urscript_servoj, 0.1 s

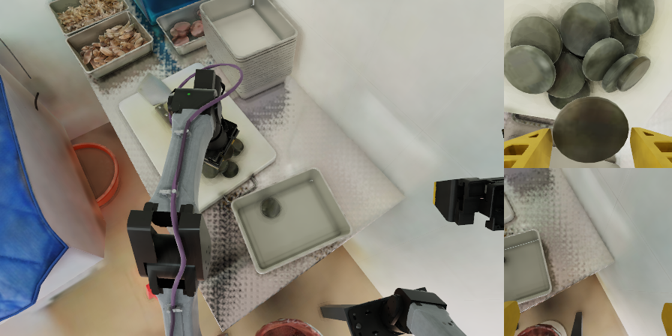R joints -21 58 98 -90 -5 -11, 176 -279 357, 63 -14 -76, -15 -99 5, 93. L joints -16 130 123 -73 7 -65, 459 76 115, 14 -17 -98, 73 -65 22, 49. Camera 93 85 750, 43 -10 -90, -22 -97 0
servoj([-0.3603, 1.0156, 1.7062, -1.5656, -0.0923, -0.1917]) # right
rq_move(0) # right
servoj([-0.2794, 2.2644, 2.1525, -1.2718, 0.1246, -1.1310]) # left
rq_move(121) # left

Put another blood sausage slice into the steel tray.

servoj([-0.4784, 2.1856, 2.0999, -1.2862, 0.0270, -1.0466]) # left
rq_move(148) # left
